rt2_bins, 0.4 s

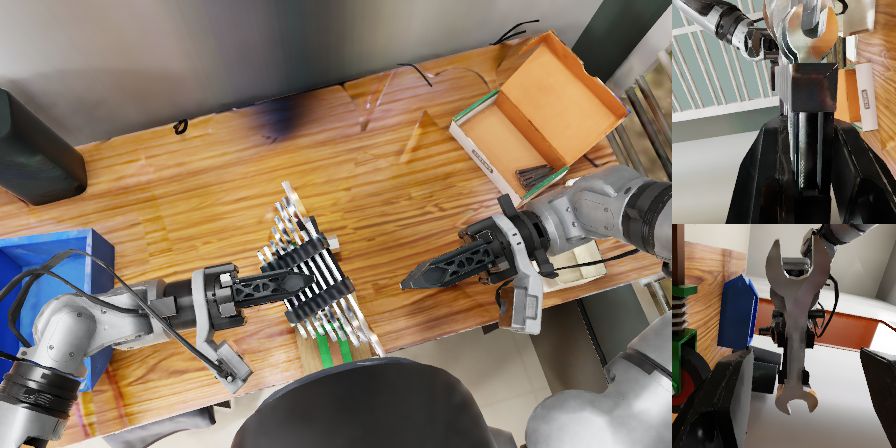R 178 -93 165, -12 99 -4, -17 2 98, 59. L 208 15 162, -7 -100 -3, 17 1 -99, 19. Camera 87 15 698, 30 -8 -95, -27 -96 0

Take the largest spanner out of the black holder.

0 127 136 127 128 128 128 70 128 128 128 128 128 128 255
